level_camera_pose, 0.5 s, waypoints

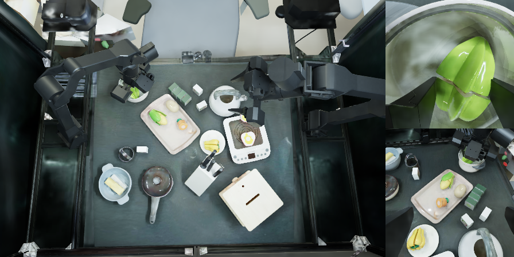R 119 700 248, -78 62 8, 11 1 99, 86. L -245 964 370, -19 97 -11, -46 -19 -87, 43. Camera 1000, 0 98 21, 100 0 0
R530675312422562508511501599086 L439741342481597489454481413043

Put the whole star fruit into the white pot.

L439741342480597488454480413059
